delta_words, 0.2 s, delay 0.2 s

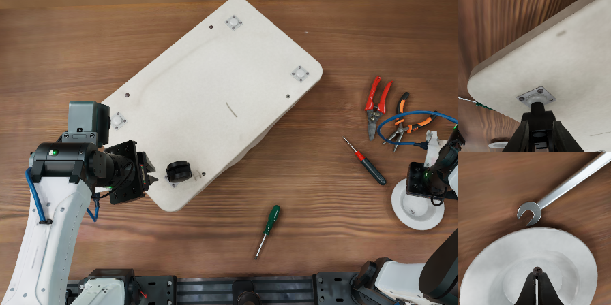R 430 861 189, 18 98 6, 96 -16 -22, 2. L -160 734 186, 37 92 16, -21 -9 97, 16. Camera 909, -1 95 30, 100 1 0

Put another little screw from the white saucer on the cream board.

R left 81 up 25 away 28 tipnear 1 ccw 34 tipleft 1 close 2 L right 38 up 33 away 8 tipnear 1 cw 9 tipleft 20 close 1
